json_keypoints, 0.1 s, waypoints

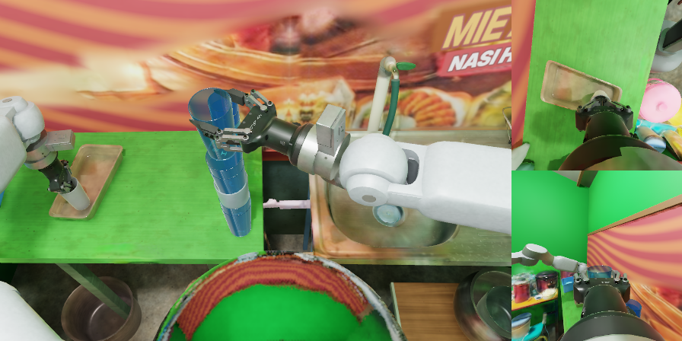R 462 128 460, 47 88 0, 88 -47 4, 72. L 534 561 47, -1 0 -100, -98 -20 0, 4. Camera -7 -1 936, 57 7 -82, 3 -100 -6
{"right": {"points": [405.2, 22.1, 459.5, 421.2, 149.6, 457.6, 502.2, 106.3, 461.4]}, "left": {"points": [534.7, 560.6, 166.6, 522.3, 558.2, 46.6, 545.9, 563.1, 46.5]}}

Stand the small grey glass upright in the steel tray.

{"right": {"points": [405.3, 17.2, 440.1, 428.9, 140.6, 437.9, 494.9, 105.4, 441.2]}, "left": {"points": [534.6, 561.2, 182.5, 525.2, 558.5, 62.4, 547.0, 563.0, 62.7]}}
